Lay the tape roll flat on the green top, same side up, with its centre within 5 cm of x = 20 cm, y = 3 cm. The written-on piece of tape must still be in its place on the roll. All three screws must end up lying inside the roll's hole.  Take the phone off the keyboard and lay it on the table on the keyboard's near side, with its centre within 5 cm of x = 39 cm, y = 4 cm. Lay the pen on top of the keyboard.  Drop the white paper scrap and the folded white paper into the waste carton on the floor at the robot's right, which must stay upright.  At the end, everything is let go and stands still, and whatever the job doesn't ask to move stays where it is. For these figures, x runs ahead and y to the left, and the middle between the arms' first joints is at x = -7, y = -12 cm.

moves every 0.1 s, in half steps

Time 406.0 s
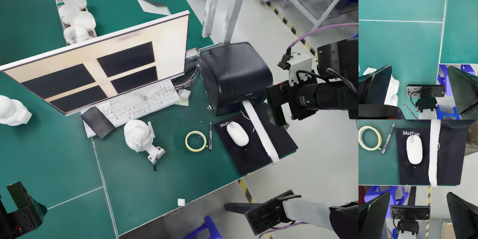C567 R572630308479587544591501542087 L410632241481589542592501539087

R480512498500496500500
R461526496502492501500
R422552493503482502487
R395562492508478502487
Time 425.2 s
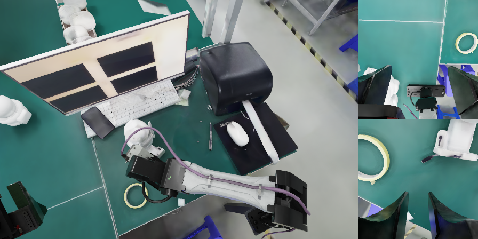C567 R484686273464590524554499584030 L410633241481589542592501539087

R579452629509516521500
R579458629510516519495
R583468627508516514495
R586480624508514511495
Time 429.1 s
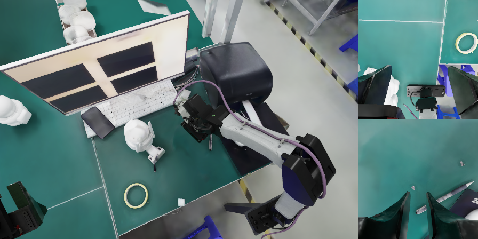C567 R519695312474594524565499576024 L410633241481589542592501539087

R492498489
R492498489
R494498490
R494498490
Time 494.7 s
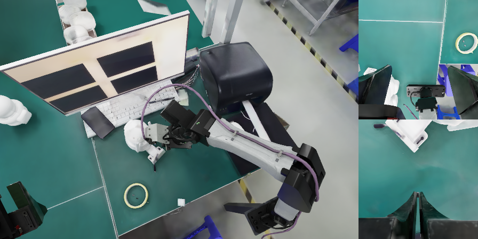C567 R496682295456590498490497599004 L410633241481589542592501539087

R380466394502508517497
R375466405505510516497
R372478410504510514497
R375500407502512508497
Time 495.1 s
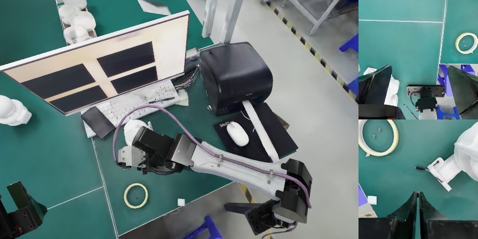C567 R477676275449586495488499599004 L410633241481589542592501539087

R383518402503512502497
R387522398504510497497
R408538414506510494497
R433558431505512487497
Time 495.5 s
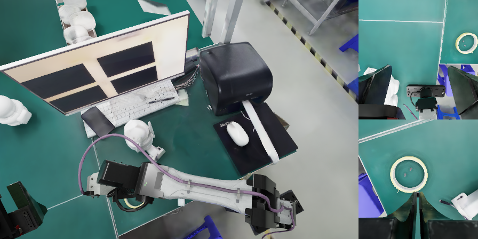C567 R458679257448585493487500599004 L410633241481589542592501539087

R477580471505512482497
R500588500506512481497
R515588515507510483497
R515590518507508483497
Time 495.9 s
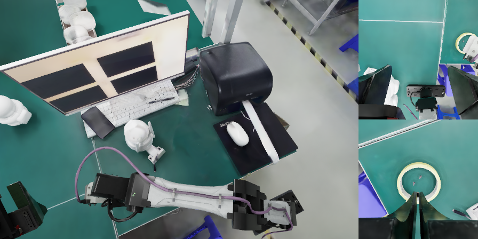C567 R457689253456589493489503599004 L410633241481589542592501539087

R513588518508506486497
R505582519509504489497
R504568518509504491497
R501556519507504495497
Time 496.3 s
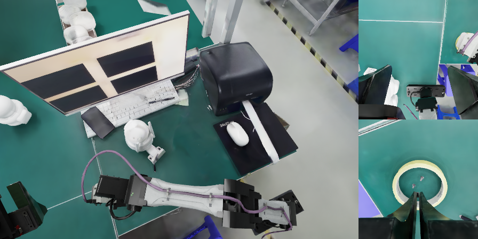C567 R459698252462592492490504599004 L410633241481589542592501539087

R500544521508504498497
R498536520508504498497
R498530520510504499497
R496528519510504499497
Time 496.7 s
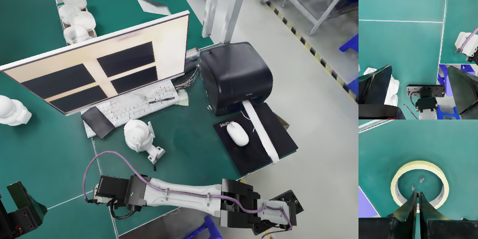C567 R460700252463592492490504599004 L410633241481589542592501539087

R496526519509504500497
R496526519509504500497
R499524518507504499497
R499518513505504498497
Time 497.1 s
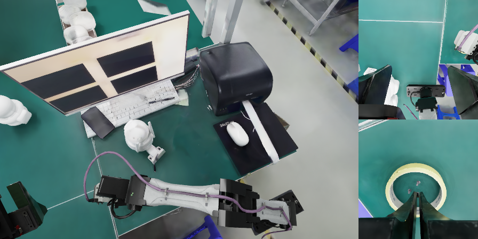C567 R459702254463593495491502600004 L410633241481589542592501539087

R500508509
R500502504
hold
hold
